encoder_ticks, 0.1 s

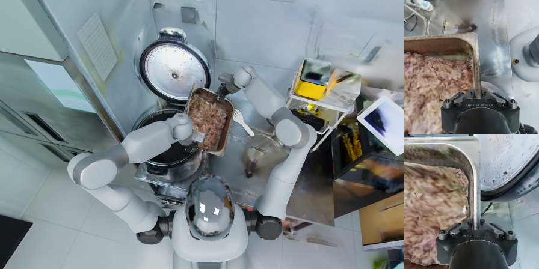R joints -111 -75 67 64 91 -26 -52, 658 -57 428, 34 42 -84, 93 -31 21, 13. L joints 85 68 -68 -113 -75 23 52, 380 46 368, 19 -19 -96, -91 34 -24, 13. Camera -149 11 1374, 52 0 -85, -3 -100 -2
785,1195,2810,2780,3084,1757,1454,13,3018,2820,1276,767,1193,2306,2638,13

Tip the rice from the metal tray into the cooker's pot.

775,1170,2831,2759,3106,1745,1471,0,2984,2795,1316,767,1238,2297,2675,0
